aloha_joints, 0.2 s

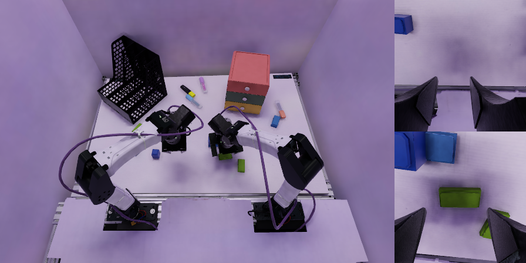R joints 42 96 62 -40 10 31, 250 -96 44, 33 5 -94, 16 -99 0, 82. L joints -44 86 76 -66 -13 -44, 216 115 148, 33 1 -95, 2 -100 0, 43. Camera -185 8 952, 52 2 -86, 0 -100 -2
[-0.776, 1.499, 1.329, -1.157, -0.227, -0.761, 0.52, 0.724, 1.676, 1.090, -0.696, 0.178, 0.542, 1.00]

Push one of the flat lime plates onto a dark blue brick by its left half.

[-0.776, 1.499, 1.329, -1.157, -0.227, -0.761, 0.53, 0.710, 1.691, 1.040, -0.632, 0.175, 0.536, 1.00]
